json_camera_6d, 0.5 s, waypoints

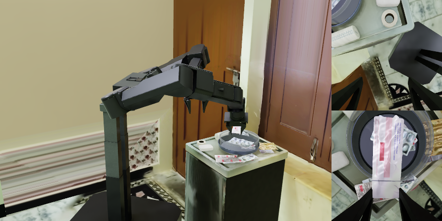R 320 98 1724, 11 80 59, 98 2 -21, 39. L 160 3 1955, 5 99 10, -98 7 -20, 71. Base. Camera 804, 0 -94 -34
{"right": {"position": [0.320, 0.098, 1.724], "rotation": [0.173, -0.602, 0.780, 0.979, 0.016, -0.205], "gripper": 0.039}, "left": {"position": [0.160, 0.003, 1.955], "rotation": [0.204, 0.084, -0.975, -0.978, 0.068, -0.198], "gripper": 0.071}, "base": [0.000, 0.000, 0.000]}

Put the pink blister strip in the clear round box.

{"right": {"position": [0.348, 0.110, 1.765], "rotation": [0.414, -0.562, 0.715, 0.889, 0.083, -0.450], "gripper": 0.034}, "left": {"position": [0.160, 0.003, 1.955], "rotation": [0.204, 0.085, -0.975, -0.978, 0.067, -0.199], "gripper": 0.070}, "base": [0.000, 0.000, 0.000]}
